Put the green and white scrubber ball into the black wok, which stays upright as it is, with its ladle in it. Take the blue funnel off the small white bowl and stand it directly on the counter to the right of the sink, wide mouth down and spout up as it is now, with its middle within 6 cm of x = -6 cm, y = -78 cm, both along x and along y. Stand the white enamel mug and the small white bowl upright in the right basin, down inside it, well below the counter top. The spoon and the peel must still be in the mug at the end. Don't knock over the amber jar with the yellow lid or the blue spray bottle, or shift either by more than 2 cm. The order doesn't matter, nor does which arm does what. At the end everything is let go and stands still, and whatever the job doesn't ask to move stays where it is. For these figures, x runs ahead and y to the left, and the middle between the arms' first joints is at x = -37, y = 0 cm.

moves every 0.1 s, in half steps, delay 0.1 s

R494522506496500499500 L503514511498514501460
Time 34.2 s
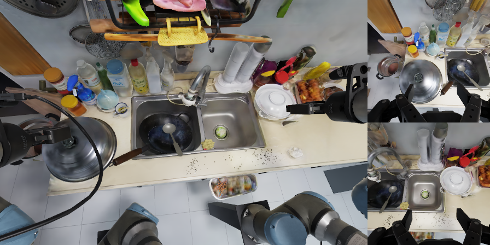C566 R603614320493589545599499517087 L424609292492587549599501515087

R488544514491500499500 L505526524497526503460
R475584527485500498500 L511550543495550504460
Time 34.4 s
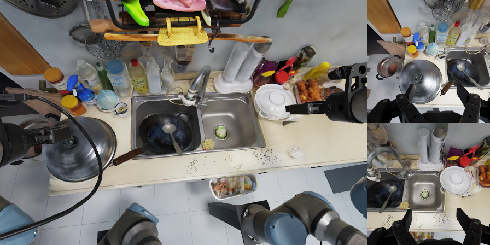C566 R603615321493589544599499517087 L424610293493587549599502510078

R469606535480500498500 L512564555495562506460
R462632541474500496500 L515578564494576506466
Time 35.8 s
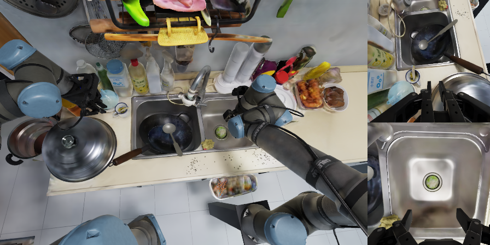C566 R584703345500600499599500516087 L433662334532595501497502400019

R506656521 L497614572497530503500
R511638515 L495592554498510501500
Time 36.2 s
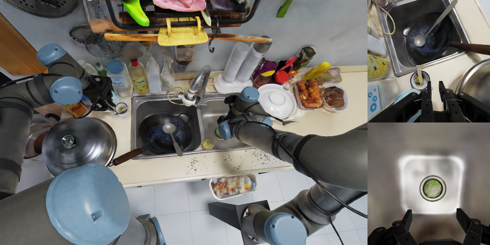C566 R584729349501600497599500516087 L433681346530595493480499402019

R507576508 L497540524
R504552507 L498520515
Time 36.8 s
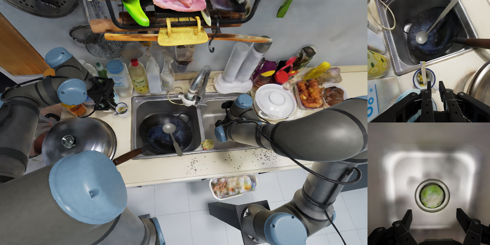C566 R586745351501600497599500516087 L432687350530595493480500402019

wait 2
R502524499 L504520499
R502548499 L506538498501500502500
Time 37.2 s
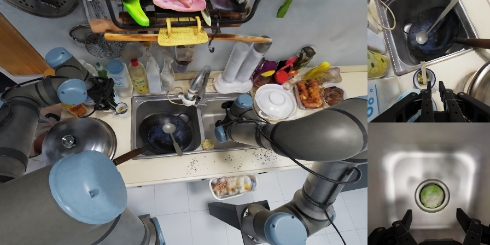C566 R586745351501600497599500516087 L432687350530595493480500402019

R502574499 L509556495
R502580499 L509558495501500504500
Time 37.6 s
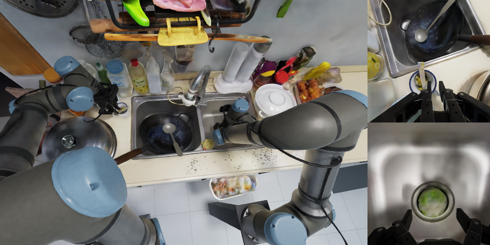C566 R586757351501600497599500516087 L434697349529596494480500402019

R500542500 L505532496
R500534500 L503528497
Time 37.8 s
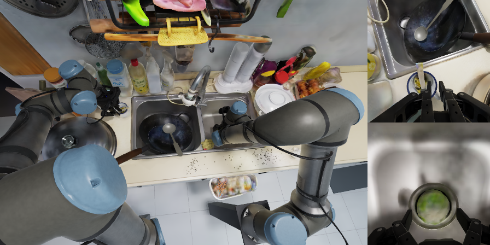C566 R586762351501600497599500516087 L434700349528596494480500402019

R500518500 L502514499
R500508500 L500508500
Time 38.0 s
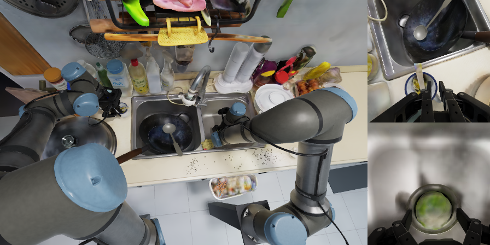C566 R586765351501600497599500516087 L435702349527596494480500402019

hold
hold
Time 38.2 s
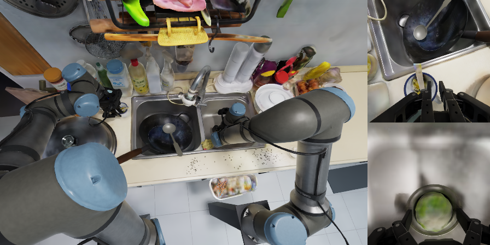C566 R586765351501600497599500516087 L435703349527596494480500402019

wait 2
R500500500500500500460 L500498500501500502480
R500500500500502500460 L500498500501500502480
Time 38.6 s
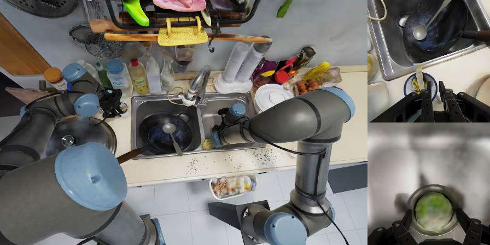C566 R586765351501600497599500516087 L435703349527596494480500402019

R500500500500500500460 L500498500500500500481
R500500500500500500460 L500498500500500500493
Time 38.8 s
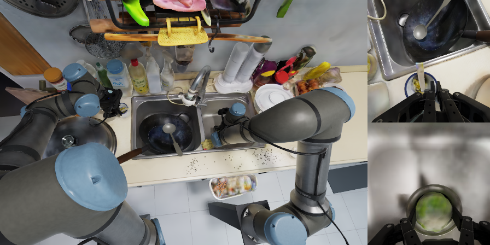C566 R586765351501600497599500516066 L435703349527596494480500402007

R499484498500498500460 L506482498500500500493
R499466498501500502460 L508468498500500500493
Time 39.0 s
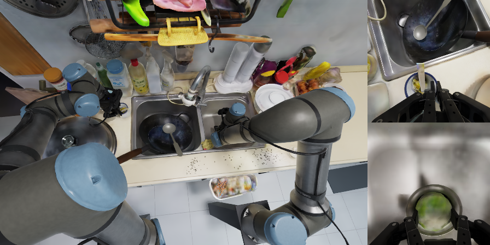C566 R586765351501600497599500516061 L435703349527596494480500402006

R499430498502498501460 L519434494
R498408499505498503490 L525414494
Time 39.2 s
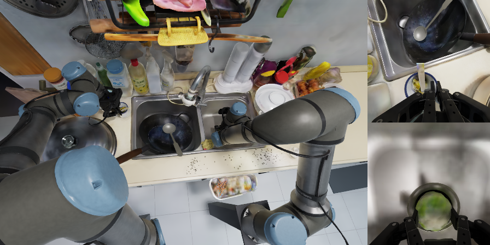C566 R586762350501600497599500516061 L436700348527596494480500402006

R496372495507494502490 L523376485500492500493
R496354493509494501490 L513358475500484500493
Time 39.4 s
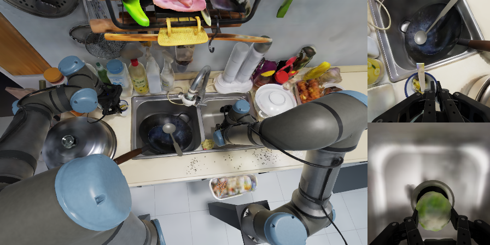C566 R586752350500600498599500517061 L438691347527596494480500402006

R488336489511492501490 L484346461502466499493
R481338487511492503490 L460352451502454499493
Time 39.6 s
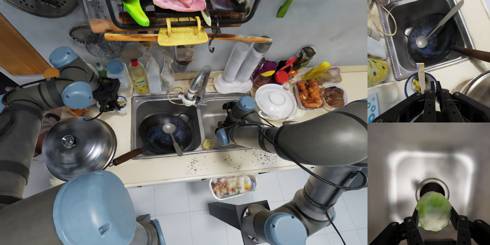C566 R586739349499600501598500519061 L439678345528596496486499401006

R463346474512488505490 L429368438500440500493
R452358466512484505490 L414382432500434500493
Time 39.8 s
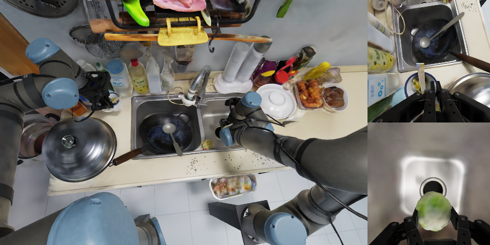C566 R584724348499600505598500522061 L434664340528596501502500400006

R429384453514482504490 L390414427501424502493
R417402448514480504490 L379438424500420500493
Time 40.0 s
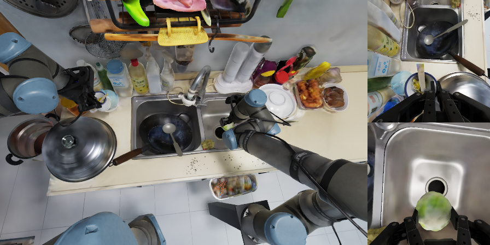C566 R579711344497600509596501527061 L426654334527596507524500403006

R396432433516478505490 L368462423500418500493
R386448426517476507490 L366466424500420500493
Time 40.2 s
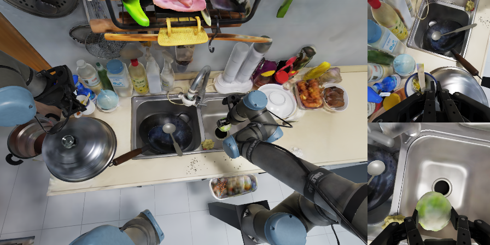C566 R571703339495599513594501533061 L414649327524596513548500412006

R368474423517474507490 L363470422500418500493
R358484426514472506490 L363468422500418500493
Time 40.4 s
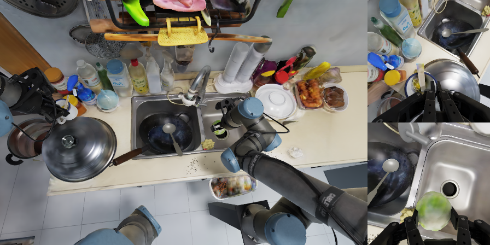C566 R560699332491598518591501541061 L402646320520596519569500427006

R346498440511470503490 L376472429500426500493
R342500456509468501490 L391476437500434500493
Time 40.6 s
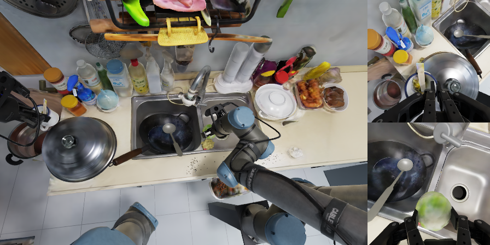C566 R547698326488597521587500549061 L390643313515596524585500448006

R338510484504468499490 L414482451500448500493
R338514503499466496490 L430484461501458502493
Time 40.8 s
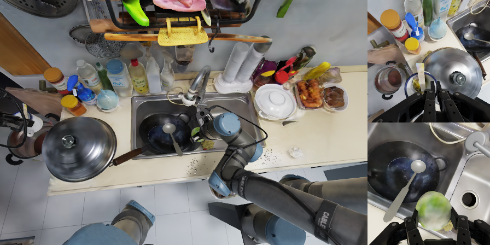C566 R532698322485596522582499557061 L380641307510596526594500466006

R344528529496468493490 L452488473500472500493
R349536540493468492490 L462488478500478500493
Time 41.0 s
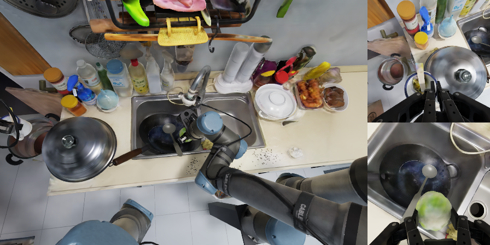C566 R518700323485597520575498566061 L374640304506596527597500477006

R366564549495474491490 L479492487500488500493
R379584549495476491490 L490498495
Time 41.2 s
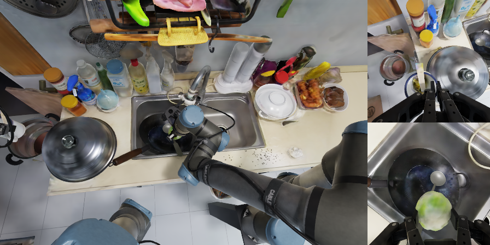C566 R504704327485597517569498573061 L372639302505596527599500483006

R406616549496482493490
R423630549496486495490
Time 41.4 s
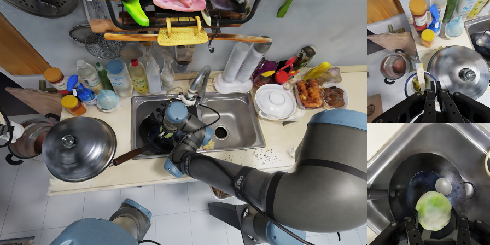C566 R494712332487598515563497577061 L371639302504596527599500485006

R451636540498492499490
R466626533
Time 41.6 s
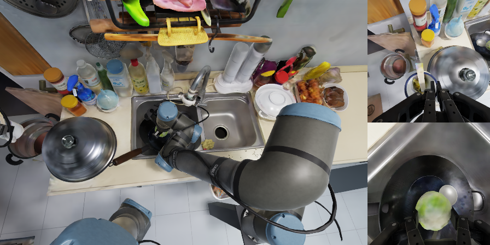C566 R487724336488598513560497580061 L371639302504596527599500485006

R484600524
R489580518
